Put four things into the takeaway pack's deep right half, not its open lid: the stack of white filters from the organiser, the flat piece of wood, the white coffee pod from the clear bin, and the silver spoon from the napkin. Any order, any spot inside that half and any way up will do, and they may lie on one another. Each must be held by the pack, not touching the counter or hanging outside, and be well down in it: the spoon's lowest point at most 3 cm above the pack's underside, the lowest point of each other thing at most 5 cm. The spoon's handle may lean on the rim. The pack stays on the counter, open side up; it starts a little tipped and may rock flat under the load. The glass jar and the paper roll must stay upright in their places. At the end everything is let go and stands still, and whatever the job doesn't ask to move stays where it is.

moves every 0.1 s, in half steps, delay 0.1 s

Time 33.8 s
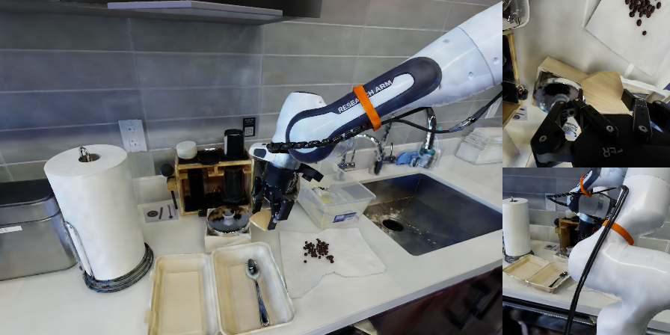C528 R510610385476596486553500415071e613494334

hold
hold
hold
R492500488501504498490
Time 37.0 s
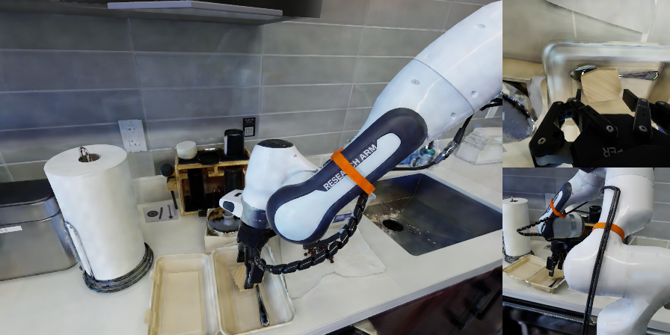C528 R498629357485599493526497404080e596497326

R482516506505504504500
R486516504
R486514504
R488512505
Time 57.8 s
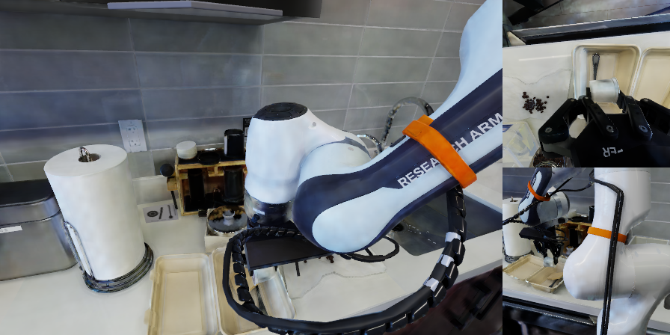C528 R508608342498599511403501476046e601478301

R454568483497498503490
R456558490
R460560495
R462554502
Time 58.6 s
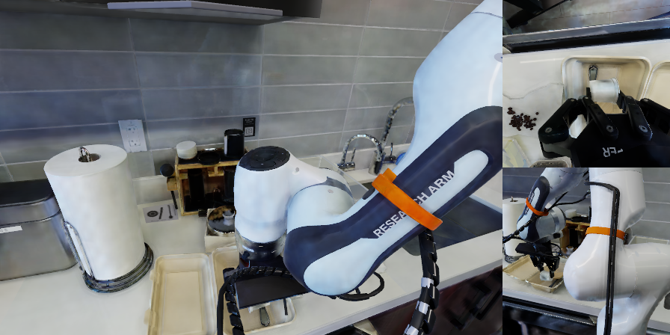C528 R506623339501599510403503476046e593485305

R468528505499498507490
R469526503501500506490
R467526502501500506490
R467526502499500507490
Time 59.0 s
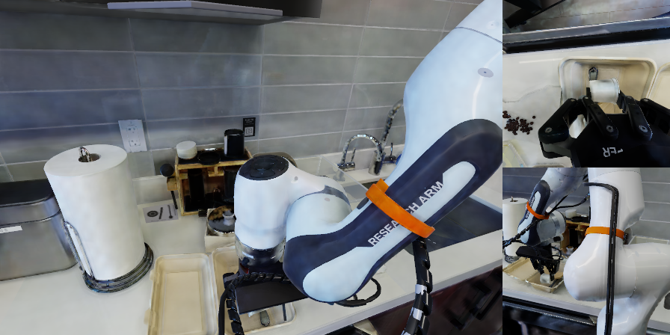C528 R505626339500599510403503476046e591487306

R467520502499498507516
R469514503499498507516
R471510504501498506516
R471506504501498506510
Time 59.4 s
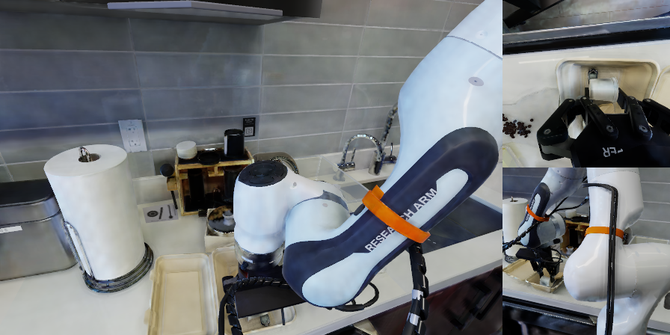C528 R505628339500599510403503476055e590488306

R472506503501498506500
R470508501499500507500
R473508501499500507500
R473508501499500507500
R473508501
R473508501
R473508501
R473508501
R473508501
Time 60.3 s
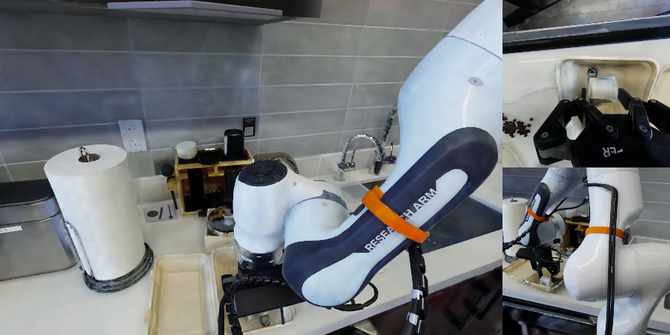C528 R505628339500599511403503476062e590488306

R477508499
R483506499
R488504498
R493500499
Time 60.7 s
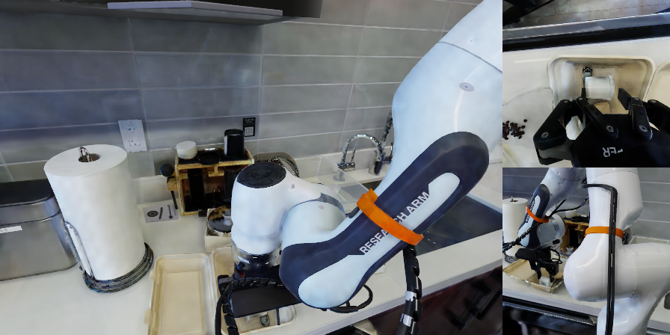C528 R502629339498599510403500476062e589489307

R496500499
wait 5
R498484499
R498468499
R499436502
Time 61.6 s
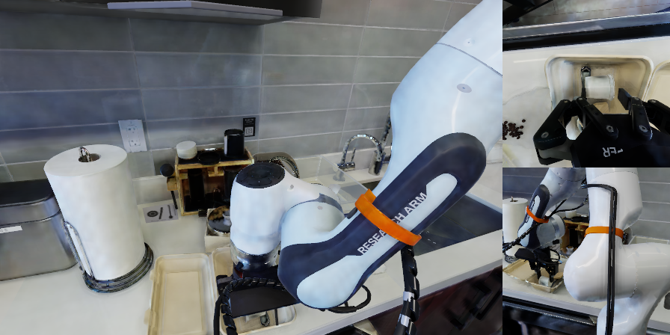C528 R501629339497599510403500476062e589489307

R502406501500498497500
R501374514501492498526
R501354527504486498526
R496356551507480501524
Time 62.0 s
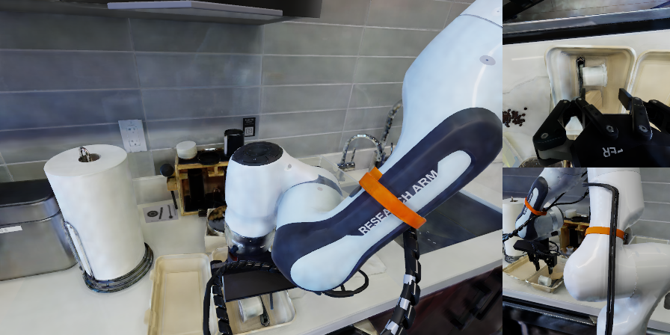C528 R498618342495599512403498475068e592486305

R494366570510474500516
R488382584512470502507
R482396591514468501500
R477406597516466503500
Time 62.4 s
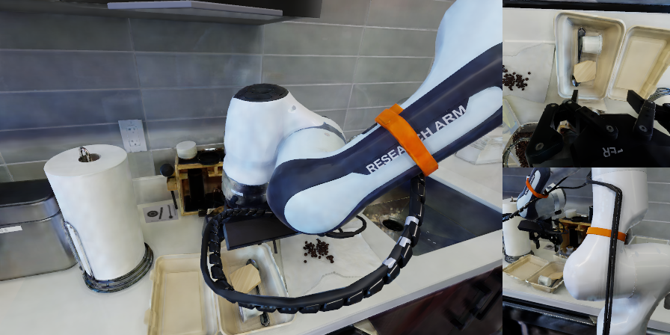C528 R494598353489598519407497464088e598481302

R473410602517466504500
R475424599517470504500
R474436595517472504500
R472450588516476506500
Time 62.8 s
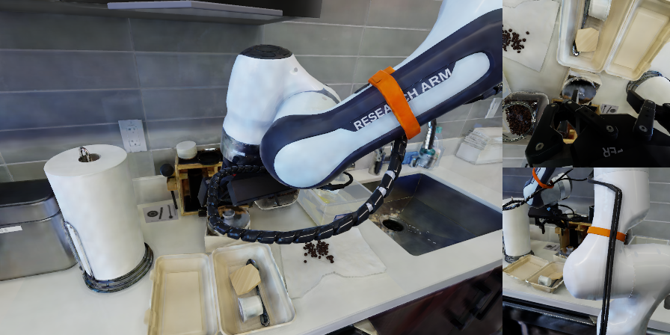C528 R489585368482595526413497451088e600480304

R467460587518476507500
R465468590516478508500
R463472592518478510500
R462474596518480510500
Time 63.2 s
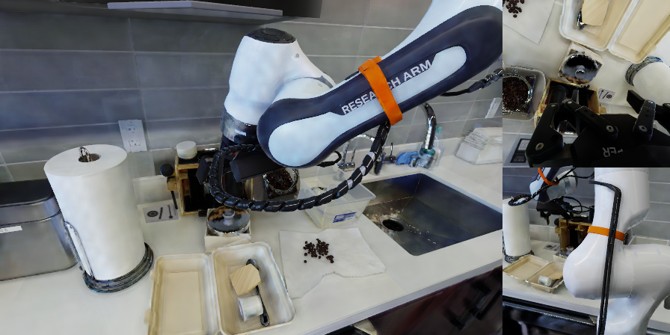C528 R485578378476592531418497443088e600482306

R461476598518480510500
R461478598518482512500
R460480599518482512500
R459484601520484514500
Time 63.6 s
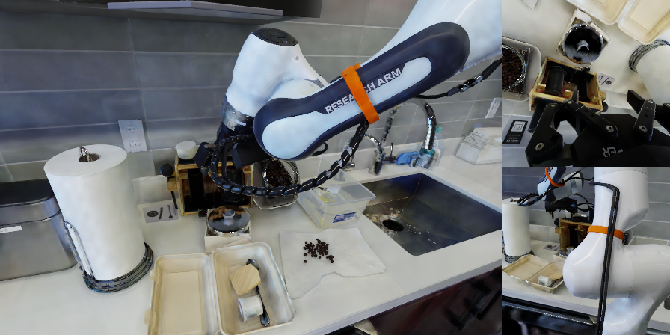C528 R479573393466586537423497436088e597486312

R459486601520484514500
R457488602520484514500
R457490602520484514500
R460490599520486514500
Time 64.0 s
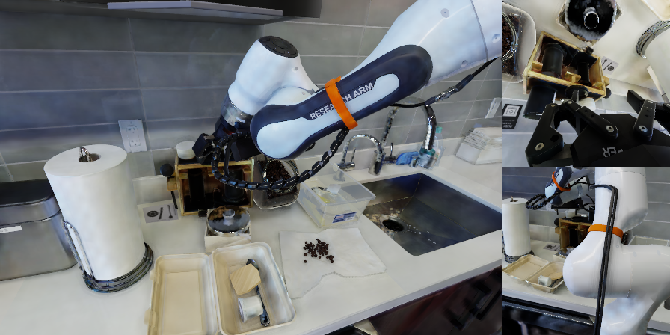C528 R473571406457580542427497431088e594491318

R468492577515488510500
R471494567514490509500
R473492558512490507500
R477490553512492507500
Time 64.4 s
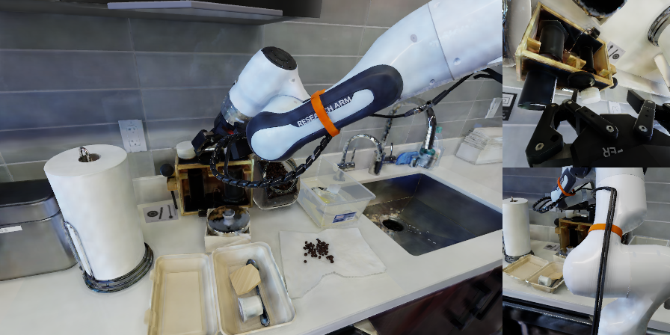C528 R469571416451574546430498429088e592497323

R481492549511492506500
R483494543509492505500
R488494534507494504500
R490494531506494502500
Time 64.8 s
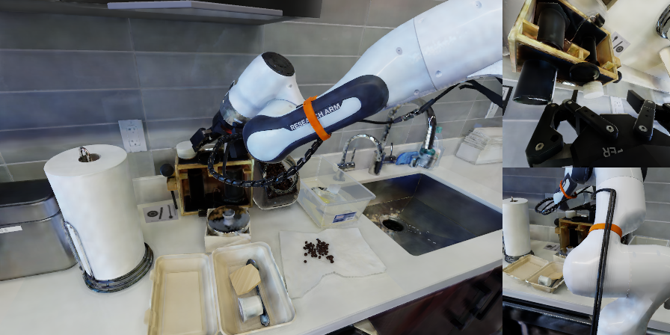C528 R466570423448570548432499427088e590502326

R490492528506494502500
R493492528506494502500
R491492529507494504500
R494494526505494504500
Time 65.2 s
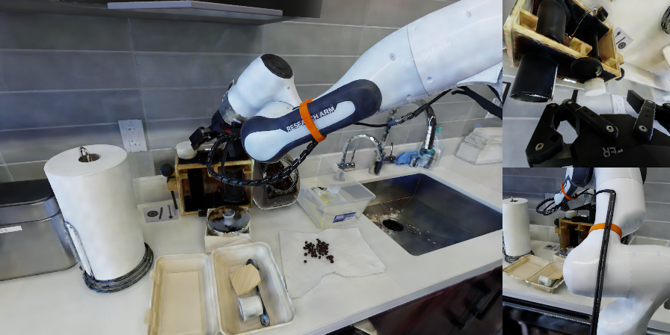C528 R465570425446569549432499426088e589505327

R496496520503494503500
R499496514504494501500
R500494510
R501494508
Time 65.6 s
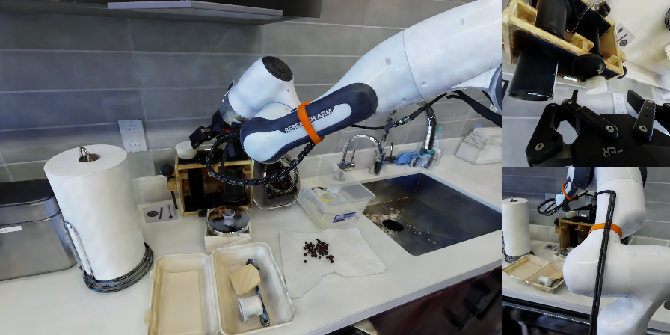C528 R464570427445567549433499426088e589507329

R501494508
R501496508
R502496507
R502496507
R502496507
R502496507
R502496507
R502496507
R502496507
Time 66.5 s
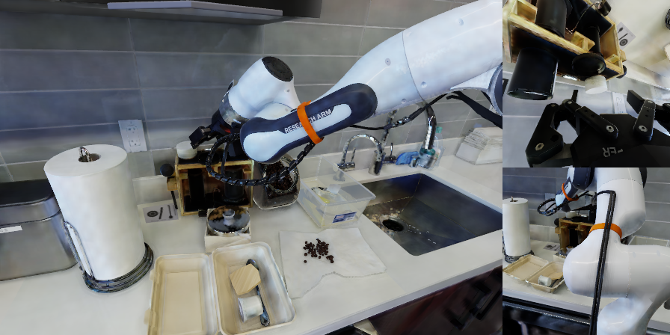C528 R464570427444567549434500425088e589507329

R502498507
R502500504
hold
hold
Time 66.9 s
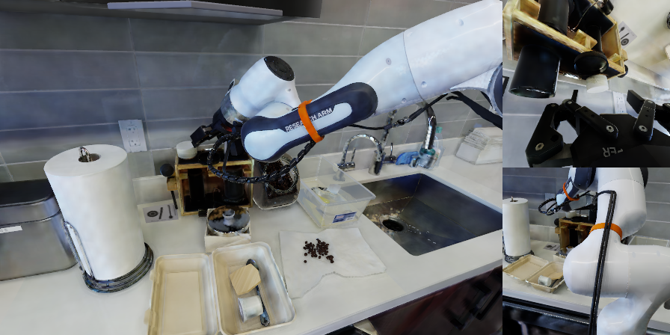C528 R464569428444567549434501424088e589507330

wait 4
R492506506503500503500
R484514513507500504500
R467528525515498507500
R454542537524498509500
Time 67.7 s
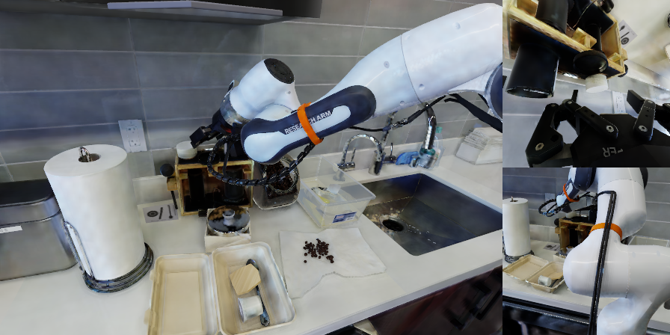C528 R463570429443565550435501424088e588509330

R442548543527498512500
R438548540527500512500
R448532532520500511500
R454518527517500511500
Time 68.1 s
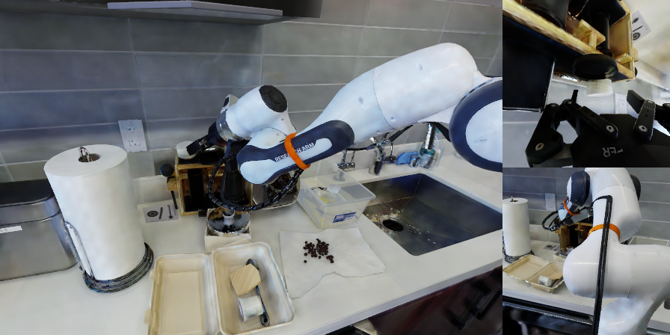C528 R458578434439557555437507423088e583520332

R461504525514502509500
R467500525512502507500
R468500523511502509500
R474498515508502506500
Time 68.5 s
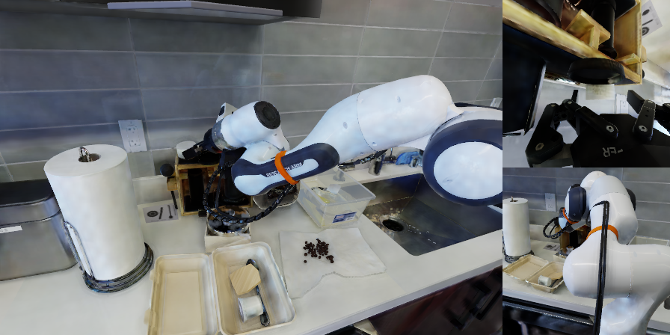C528 R453581437437552558437510423088e580531333

R476500514506502505500
R475500511506502505500
R477500509505502504500
R477504509505502504500
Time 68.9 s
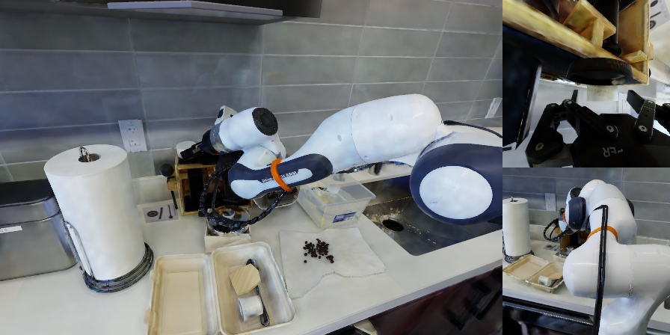C528 R451581440435548560437510423088e579540334

R477506509
R476506507
R482502503
R486500499
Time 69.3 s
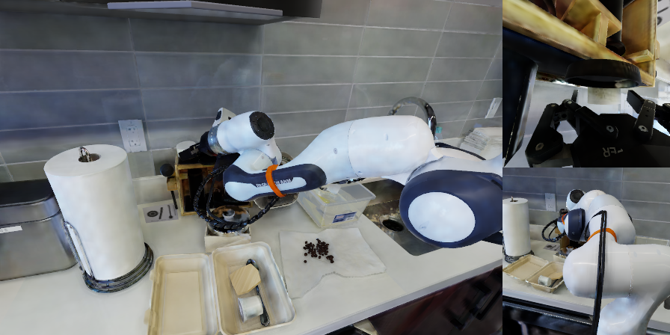C528 R450583442435546561436510424088e578549334

R488498493
R488498490
R487496487
R487498487
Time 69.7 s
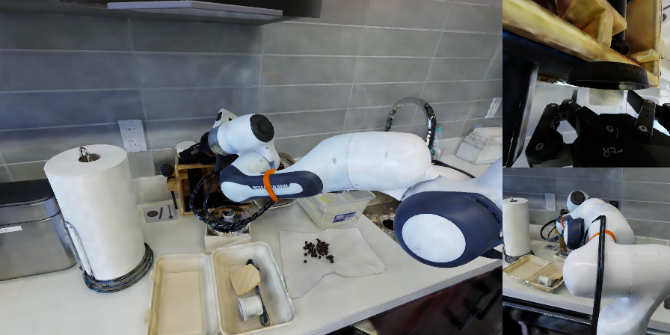C528 R449583443435545561436510424088e578557333

R487498487
R487500487
R489502485
R489502485
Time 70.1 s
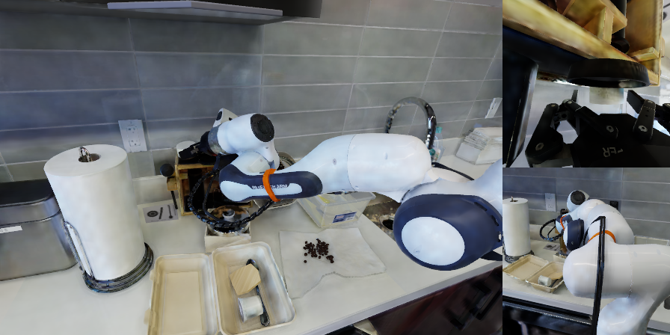C528 R449582443435544561436510424088e578558332

R489502485
R489502485
R489502485
R489502485
R489502485
R489502485
R490502487
R490502487
R490502490e495500496
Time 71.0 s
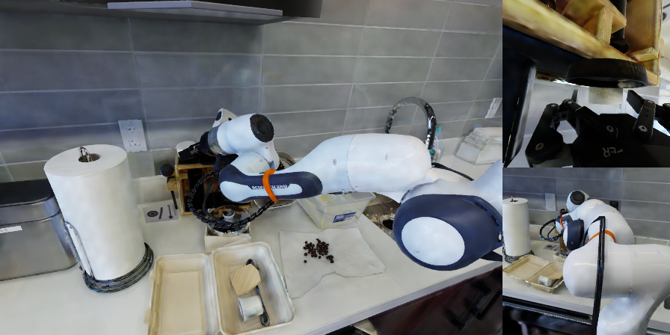C528 R449582443435544561436511424088e577558332

R490502490e495500496
R492502491
R494502492
R494502492
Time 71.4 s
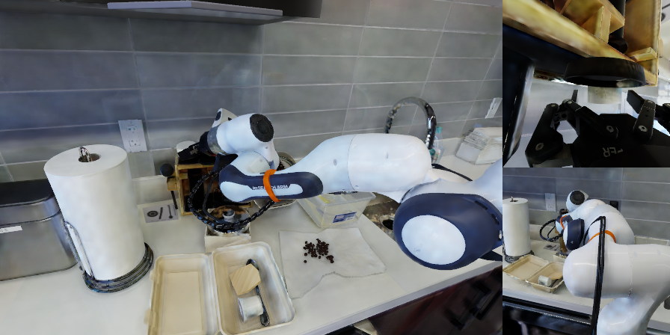C528 R449582442434544561436511424088e577558332

R494502492
R494502492
R494502492
R494504492
R492504491
R492504491
R492502491
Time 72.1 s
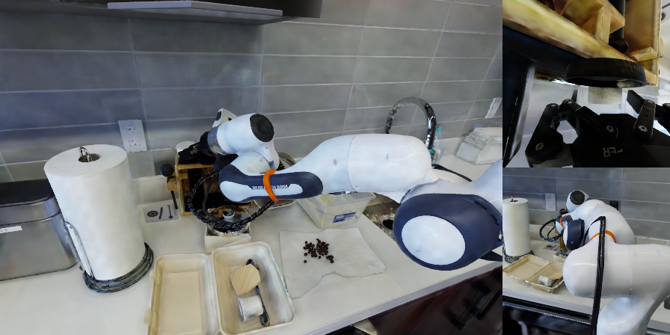C528 R449582443434544561436510424088e577558332

R490502490
R489500488500500497460
R489500485500500497460
R489500485500500497460
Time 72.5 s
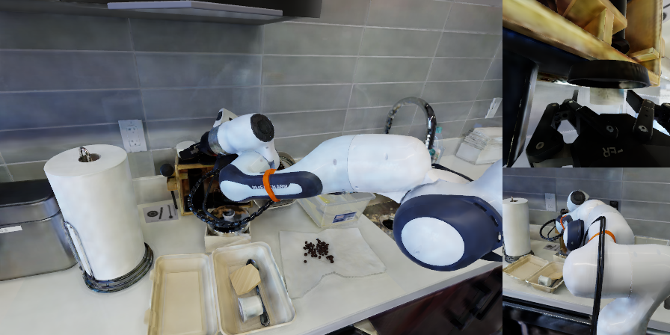C528 R449582443435544561436510424081e578558332

R489500485500500497460
R489502485498500496460e495500493
R489502485498500496460e494496495
R490502490497500497460
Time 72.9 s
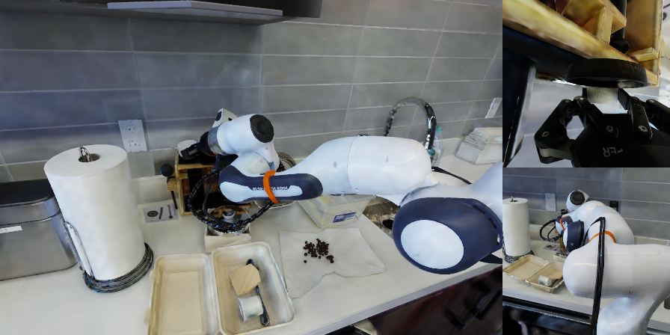C528 R449582443434544562436511424059e578559332

R494502492496502499460
R492502491
R492502491
R492502491
R492502491
R492490491
R495490488
R498476483
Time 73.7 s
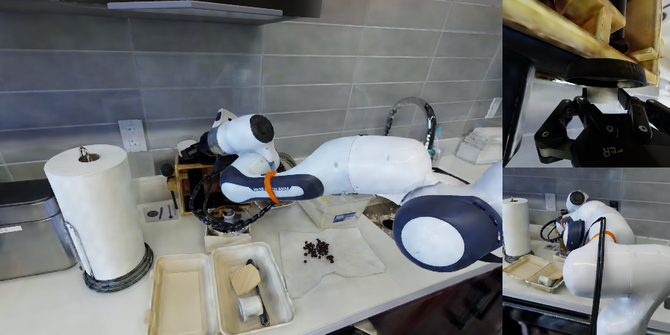C528 R449582443434544562436511424059e578558332

R508458478493502496490e515346520
R516442471490500497490
R537438461480502489490
R555442449471504484490
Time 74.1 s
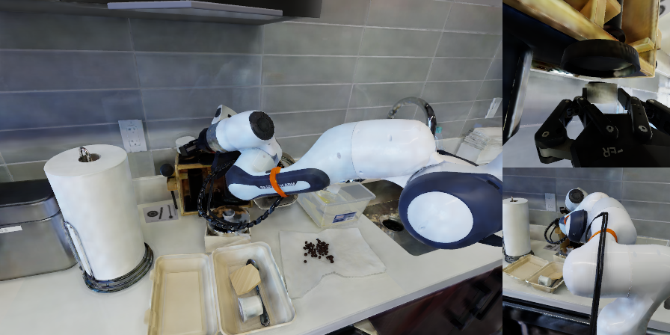C528 R448577441434543562436510424059e579548334

R563460443468504482490
R564490438470502480490
R557508438471502481490
R550512443476502482490
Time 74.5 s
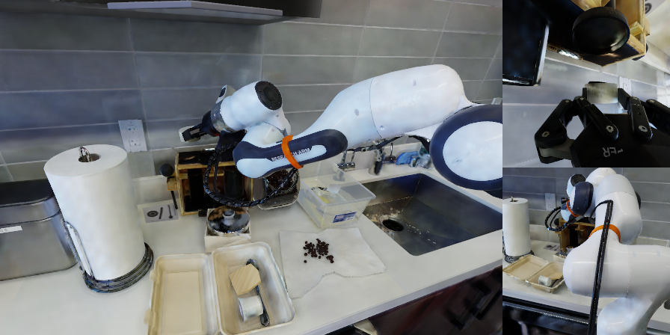C528 R453568438436550558435505424059e583528335

R544508450479502485490
R536506460485502487490
R535502464486502489490
R532502467486502489490
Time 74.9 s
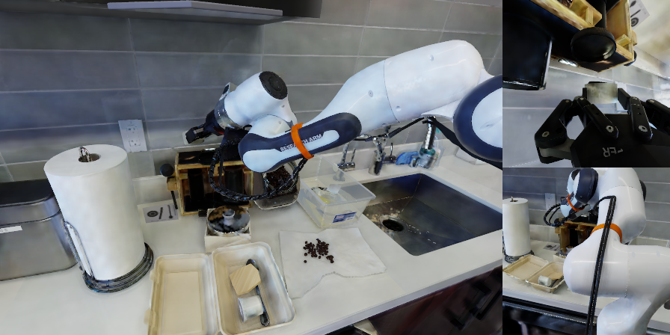C528 R457568434437556554436502424059e587519335

R532500467483504489490
R530498470486504489490
R526498475489502491490
R522500477492502491490
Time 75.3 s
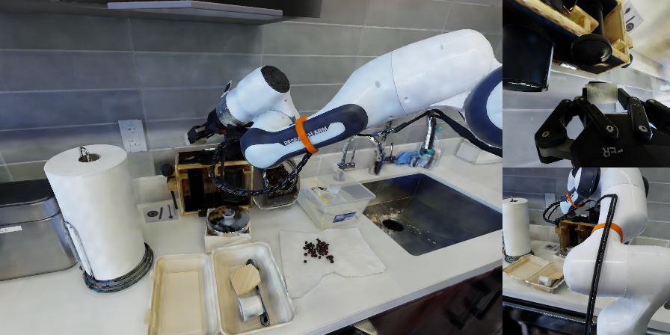C528 R459568433439559553435500424059e588516335

R521504481494502492490
R520504482494502492490
R520504482494502492490
R518502484494502492490
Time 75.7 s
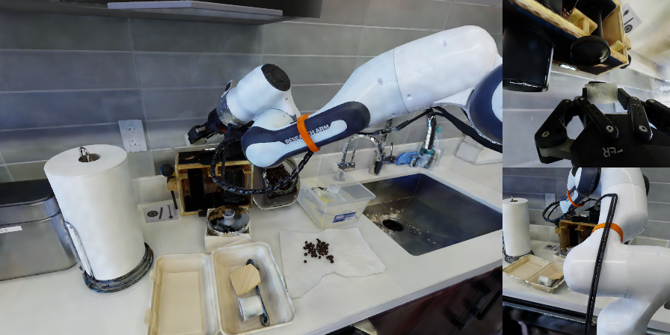C528 R459568432439560552435500424059e589515334

R518500484494502492490
R518500484494502492490
R518500484495502493490
R518500484495502493490
R517500486495502493490
R517500486495502493490
R517500486495502493490
R517500486495502493490
R517500486495502493490
R517500486495502493490
R516500487495502493490
R513502490497502495490
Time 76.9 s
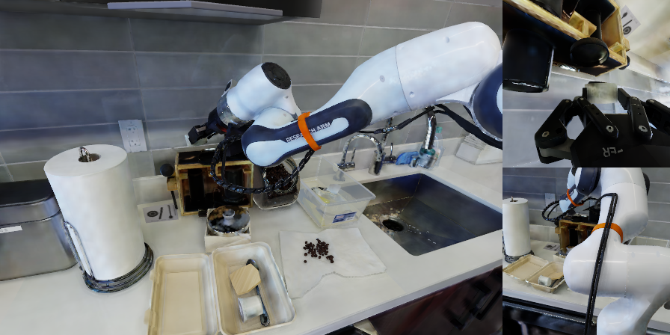C528 R459568431440561552435500424059e589513334

R509502495
R507506498
R507508501
R506508502
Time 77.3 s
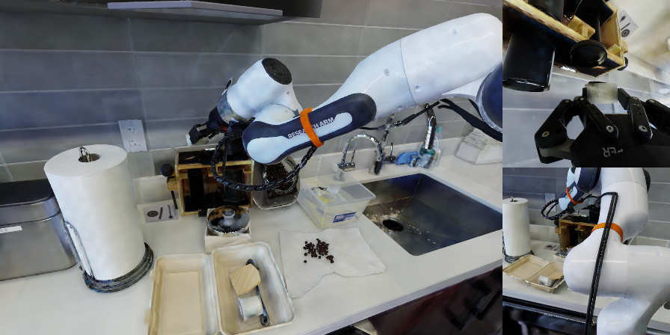C528 R461567430441563551435500424059e590511333

R503506503
R503504503
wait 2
R509506489498500499490
R515510476497498497490
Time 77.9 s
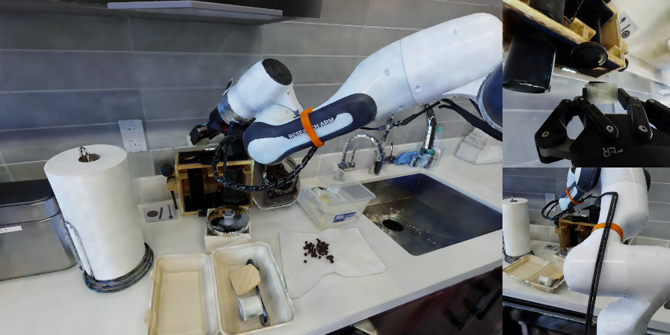C528 R461568430441563551435500424059e590510333

R527514452497498495490
R538518432495496493490
R535512436495496496490
R541512428494498498490
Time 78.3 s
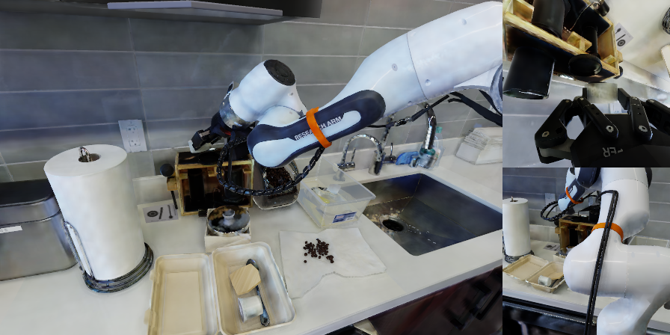C528 R464570424443566548436501423059e592506331

R547514424494498498490
R550518417494498495490
R553518411494496495490
R554518410494496495490
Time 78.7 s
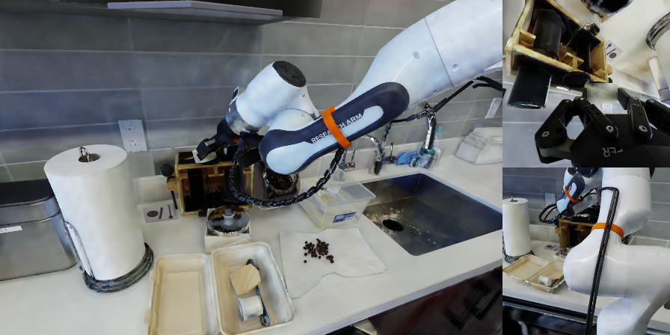C528 R469573415444569545438501422059e595499327

R553516411495496496490
R553520411495496496490
R550522411494496498490
R547522414494496498490
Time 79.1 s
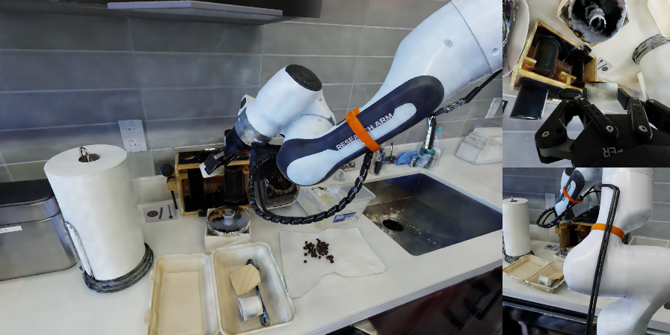C528 R477578400447574541440501420059e600490321

R543524416496498499490
R540526417496498499490
R537528417496498499490
R533532419
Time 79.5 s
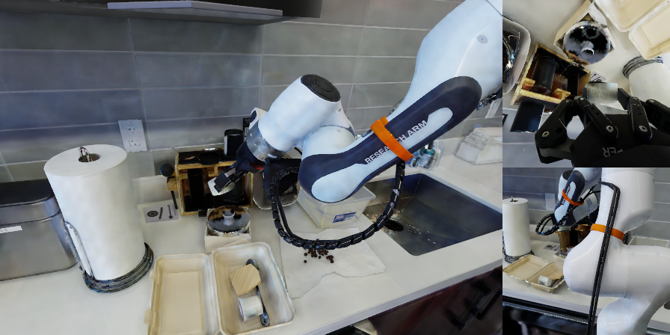C528 R485584388450578538441501419059e603484315

R531534422497498500490
R527536424497498500490
R524540424
R523542425497498503490
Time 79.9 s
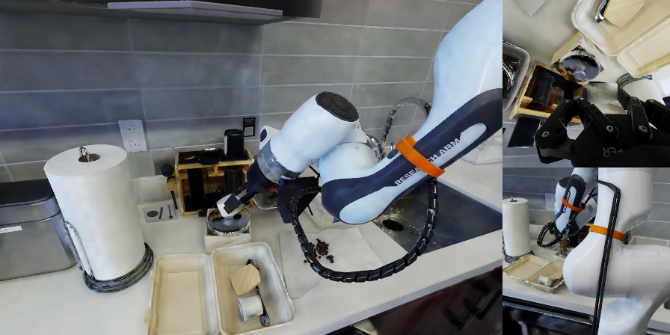C528 R491591377452580536442502418058e603481310

R520544426496498502490
R517548429
R513552431496496502490e451508446
R510550438
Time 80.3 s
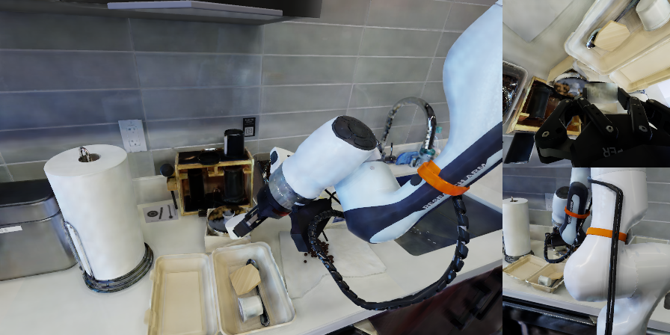C528 R498600367453582534442501418058e600480304

R499560448
R490566458499496502490
R482556475
R475554487
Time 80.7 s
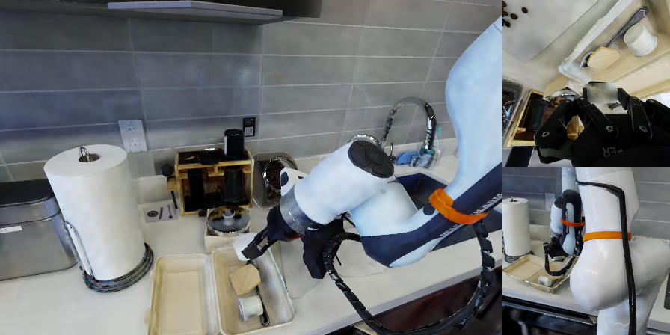C528 R503608359454583533442500418058e594482296

R473546496502496504490
R470542499502496504490
R468538497502496504490
R466530498503494505490
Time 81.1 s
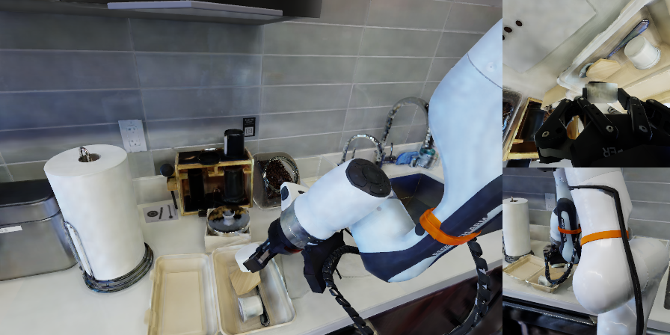C528 R504615358455583532442500419058e587486294

R464520499503494505490
R464516499503494505490
R463516501505494504490
R463516501505494504490
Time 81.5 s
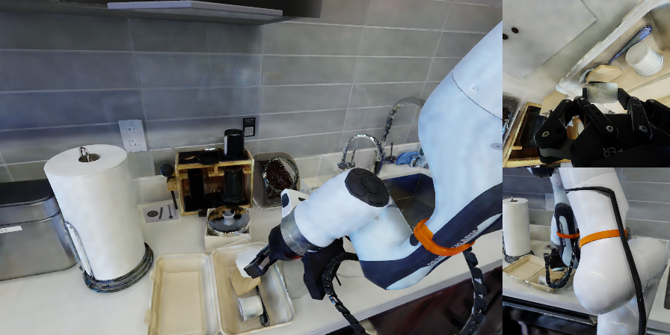C528 R504618358455583532442500419058e584488293

R462520499505492504490
R462516499505492504490
R460512501505492504530
R459506503505492504530
